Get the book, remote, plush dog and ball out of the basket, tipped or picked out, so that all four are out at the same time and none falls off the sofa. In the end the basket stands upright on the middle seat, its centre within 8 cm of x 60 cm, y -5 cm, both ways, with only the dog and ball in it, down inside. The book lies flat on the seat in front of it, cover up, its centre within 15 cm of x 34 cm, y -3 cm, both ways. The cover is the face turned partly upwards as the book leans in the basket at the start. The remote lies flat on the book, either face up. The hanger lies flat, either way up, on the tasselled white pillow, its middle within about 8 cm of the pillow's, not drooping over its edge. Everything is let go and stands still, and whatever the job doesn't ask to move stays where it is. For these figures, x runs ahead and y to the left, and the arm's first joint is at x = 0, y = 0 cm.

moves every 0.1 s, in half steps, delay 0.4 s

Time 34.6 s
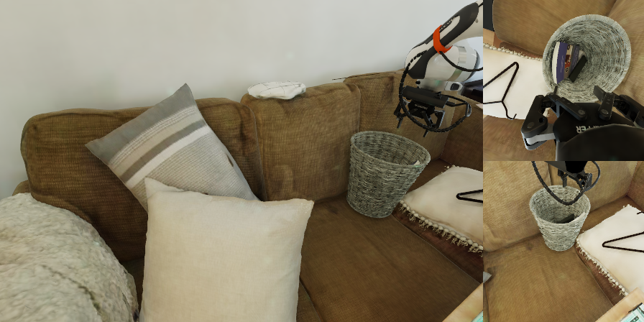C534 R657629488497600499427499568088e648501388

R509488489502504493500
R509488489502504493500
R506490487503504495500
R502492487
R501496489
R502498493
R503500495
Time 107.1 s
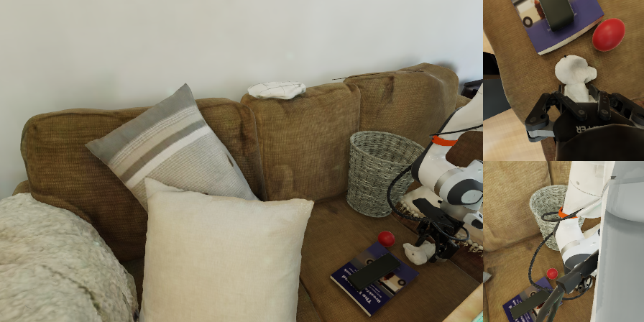C534 R660703413476596488490510599071e664533404

R500496494
R500496494
R500496494
R501496496
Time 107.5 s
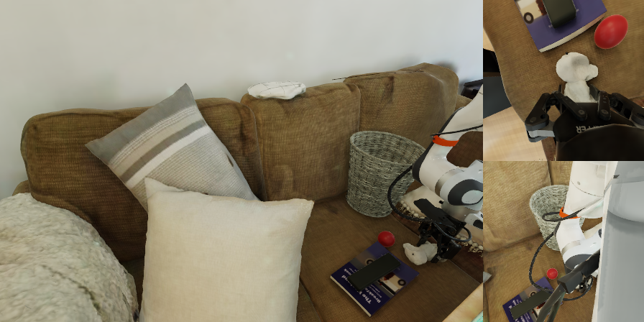C534 R661703413477597488489509599071e665533404

R501496496
R501496496
R499496498
R499496498
R499496498
R499496498
R499496498
R499496498
R499496498
R500496500
R500496500
R500496500
R501496502
R501496502
R501496502
R501496502
R503474503
R506454504
R508414510502498499500
R508380516502496499500
R498354532508488498500
R484340547511480494500
R467338559516474492479
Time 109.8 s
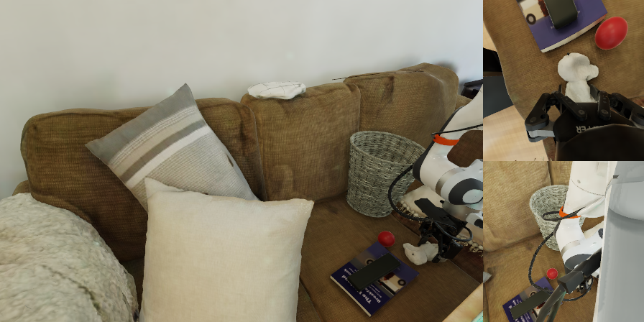C534 R661700413478597489489509599071e664528402

R458340564520470489479
R454346566520468489482
R461350567522468489492
R469356573522470489500
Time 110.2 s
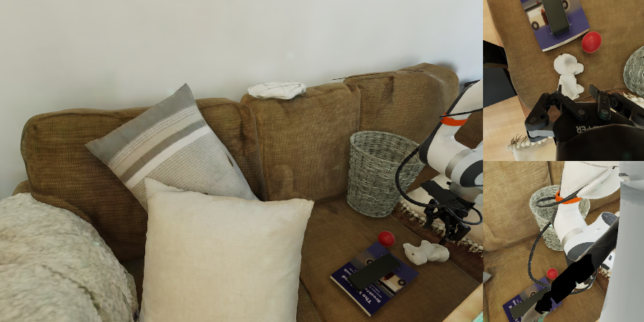C534 R662682421482598494480502598068e659513396

R474358576522472489500
R488366584518476490500
R495372588514480491500
R507394586507488496500
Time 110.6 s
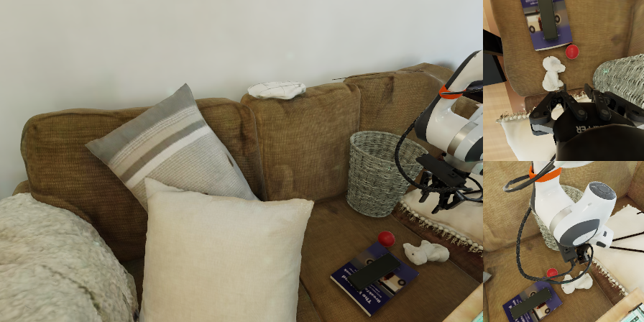C534 R656661434488599504462491592049e650498385

R517412585504494499500
R523434577
R525450570
R516466556
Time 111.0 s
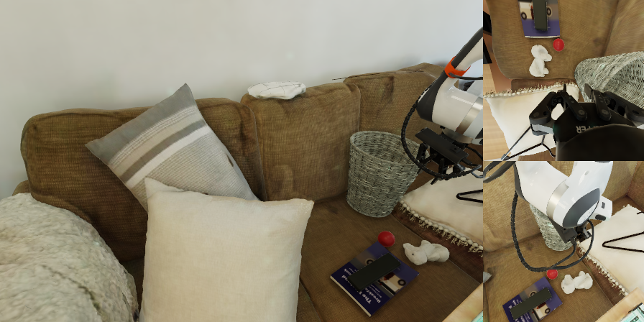C534 R656642448492599513450485585049e647489375

R508476544
R497488528
R493496517494502500500
R491500511494502500500
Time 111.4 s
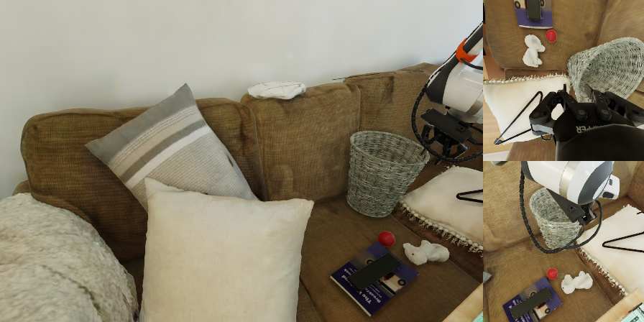C534 R661633458492598516449483584049e647486372

R492502509493502498500
R493500511
R493500511
R493502511
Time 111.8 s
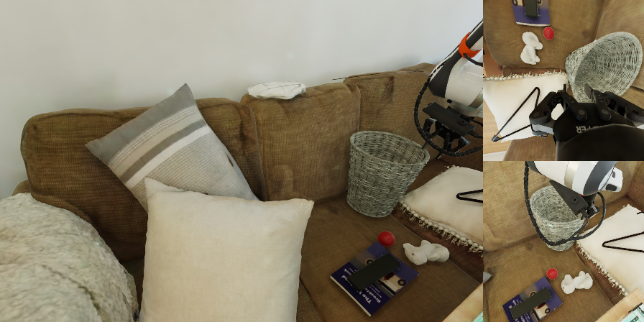C534 R662632460491598515449482584049e648486372

R495502510
R495502510
R495502510
R495502510
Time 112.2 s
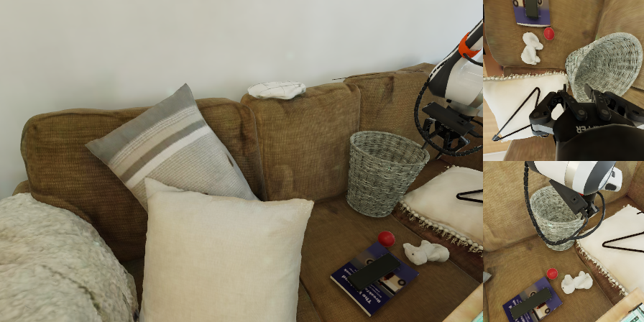C534 R661632460491599515449483584049e647486372

R495502510
R495502510
R495502510
R496504508
R499504504
R503504501
hold
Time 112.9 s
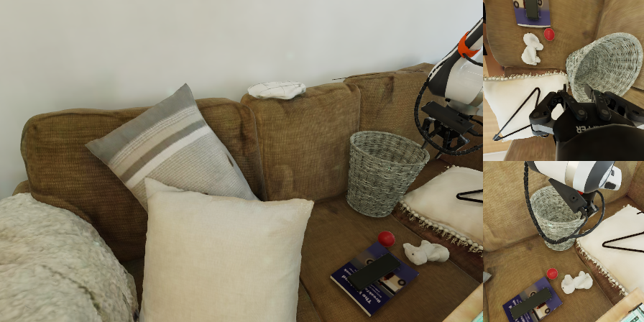C534 R661631461492599513449484585049e647486372

hold
hold
R499496498
R497496499
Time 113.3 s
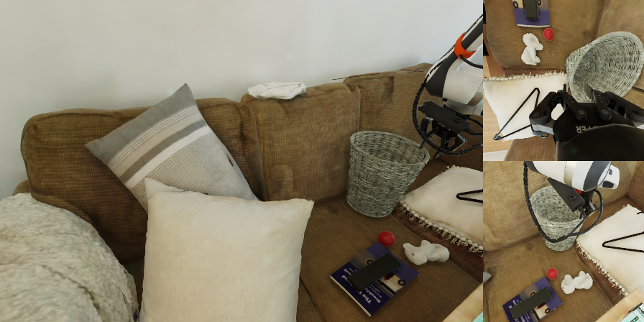C534 R661632461493599513449485585049e646487373

R497496499
R497496499
R499496498
R496520499
R494542502
R492566507
R492582513
R495586518
R498584520506498500500
R501570521507498502500
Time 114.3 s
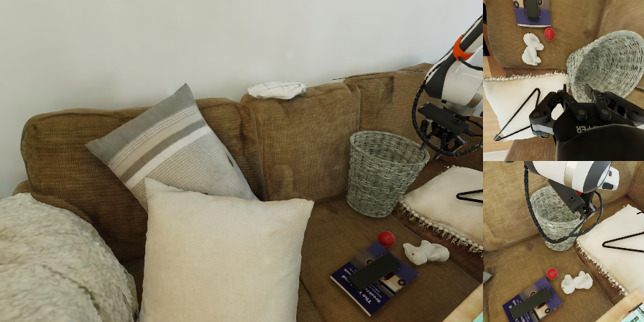C534 R660635460493599511450487586049e645489376

R500554519507498502500
R501532516505498503500
R501516515507498502500
R500504513507496502500
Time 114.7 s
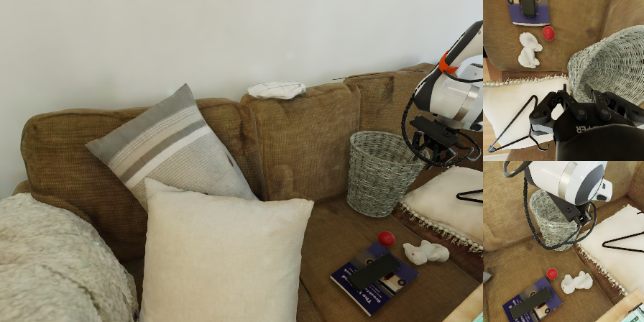C534 R659647461493599511450487586049e644495382

R499500509507496502500
R500500506505498503500
R502500506
R501500504505498503460
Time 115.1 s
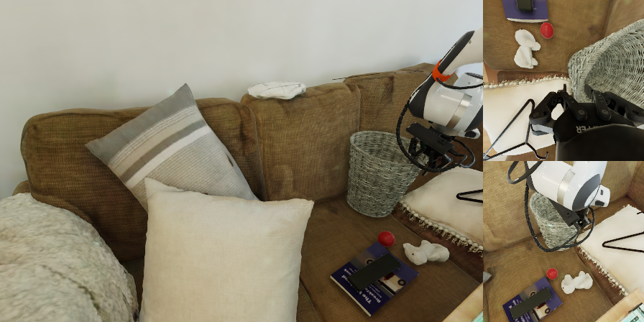C534 R659651463493599511450487586049e645499386

R501502504505498503460
R501502502504498501460
R501502502504498501463
R501502502504498501472
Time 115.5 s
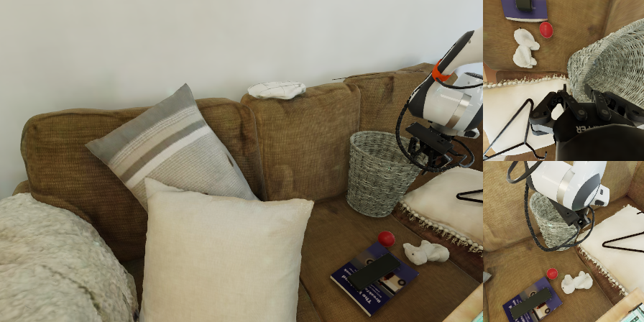C534 R659651463493599511450487586047e645499386

R501502502504498501481
R499502503505498503489
R497500503504496501489
R496500501504496501489
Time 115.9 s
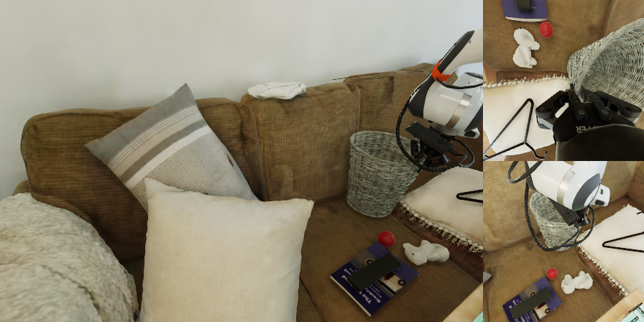C534 R659651463493599511450487586011e645499386

R494500502
R494500502
R494500502
R494500502
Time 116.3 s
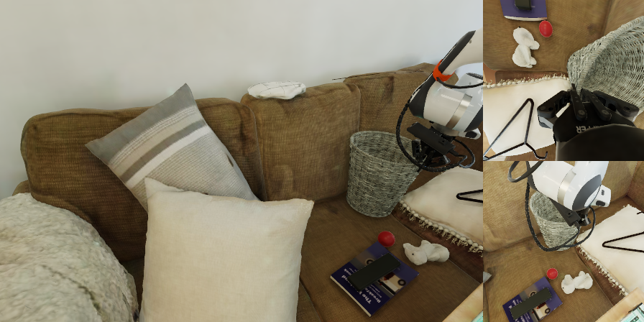C534 R660651463493599512450486586011e645499386

R494500500
R494500500
R493500498
R491500499
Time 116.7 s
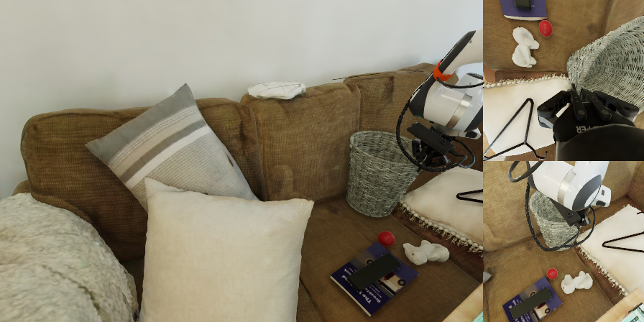C534 R660651463493599512450486586011e646499386

R491500499
R491500499
R491500499
R491500499
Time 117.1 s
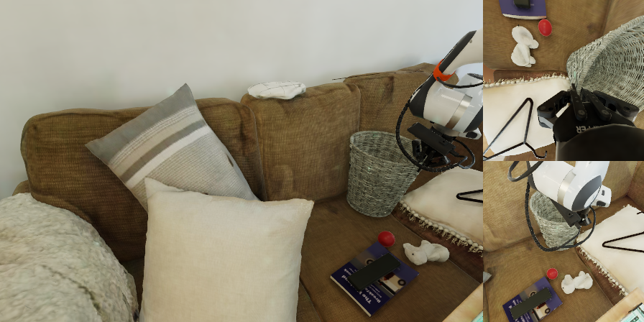C534 R660651464493599513450485585011e646499386

R491480499503498501490
R491458499505498503490
R491430499508498506490
R491404497511498507490
R484382490512500511490
R478368484514500512490
R455376466512502511490
R433388448510502511490
R407416429507502508490
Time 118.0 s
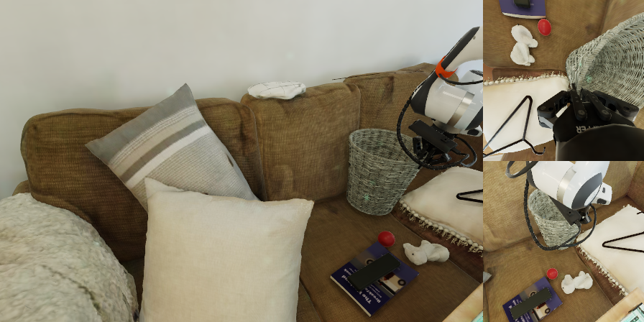C534 R660646464492598516449482584011e647495382

R389440417504504507490
R380458411504504505490
R376466410502506506490
R379468413502506506490
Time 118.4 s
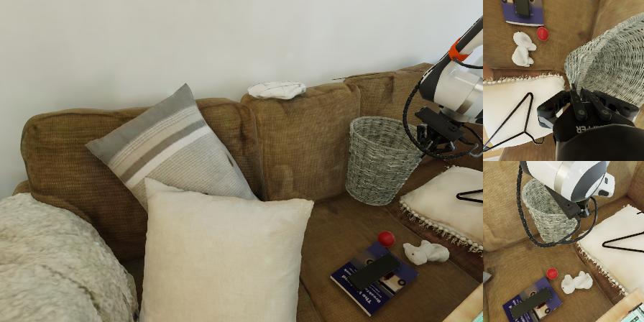C534 R654634460489597520448477582011e647487373

R385466418504506505490
R390464420504508505490
R392464422504508505490
R398468426504508505490
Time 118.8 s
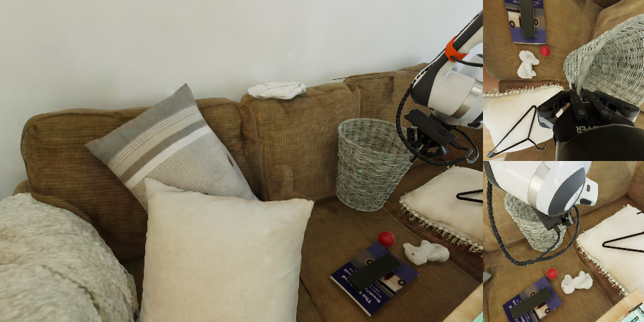C534 R637633448488597520447477582012e643483365

R405472428503508503490
R421486439503508501490
R437500449501508502490
R467520469498508501490
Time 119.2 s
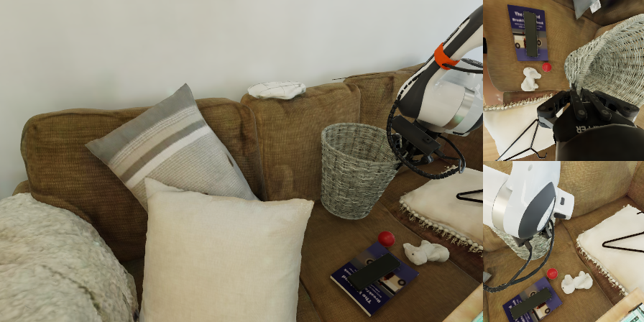C534 R620632436488597520447477582011e638481360

R489538487496508499490
R503542501497510497490
R508540512497508499490
R504530520500508500490
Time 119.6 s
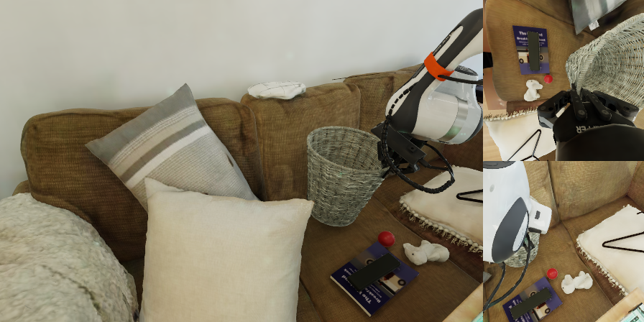C534 R608634427488597519447477581010e634481357

R501522521503506501490
R499514521503506501490
R498512520503504503490
R498504520
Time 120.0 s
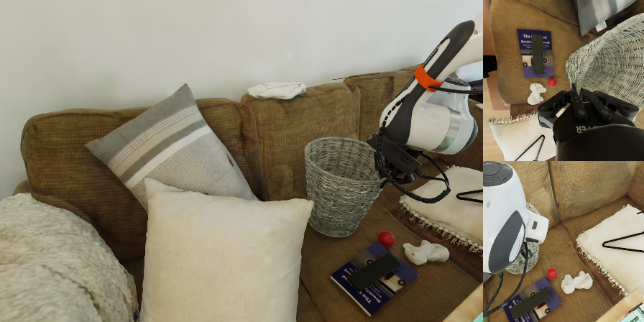C534 R609641424490598516448481583010e631484361

R500498519
R502492518
R501488516
R501488515504504501540
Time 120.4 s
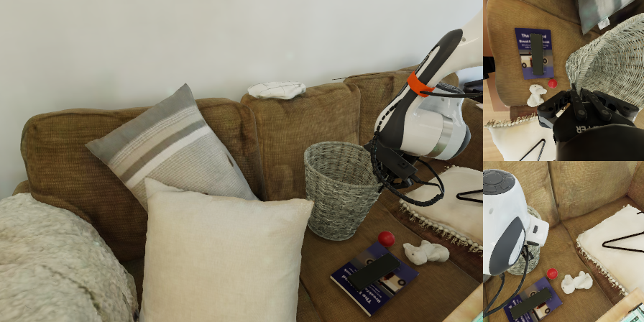C534 R608645425490598516448481583010e631486365

R501488515504504501540
R500488513503504501539
R502492506501504502530
R503494501500504500521
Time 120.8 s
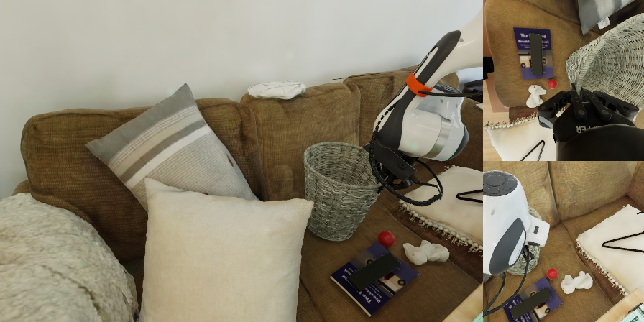C534 R608645426490598516448481583011e632487367

R504496501500504500512
R504496499
R504496501
R504496499
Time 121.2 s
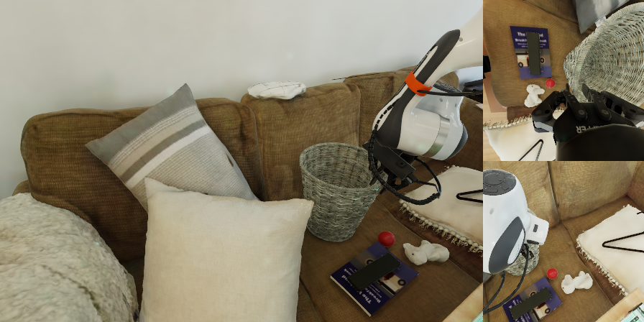C534 R608644427489598518449479583046e632487367

R504496499
R504496499
R504496499
R504496499
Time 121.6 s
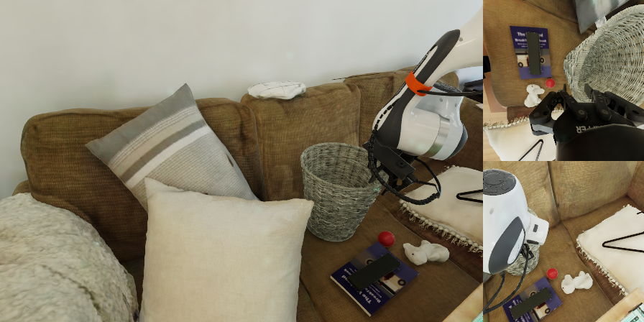C534 R608644427489598518449479583049e631487367

R504496499
R504496499
R503496501
R504496501
R504496501
R503496501
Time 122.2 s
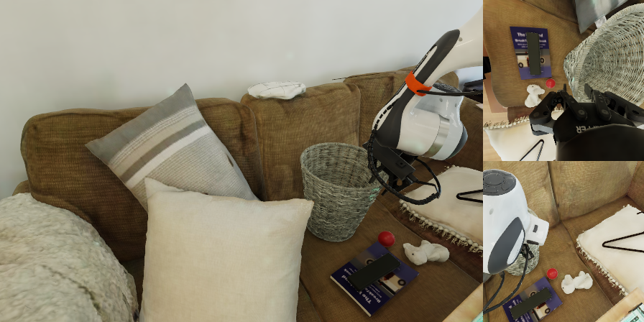C534 R608644427490598518449479584049e631487367

R503496501
R503496501
R503496501
R503496501
R503496501
R500496500
R499496498
R499496498
R499496496
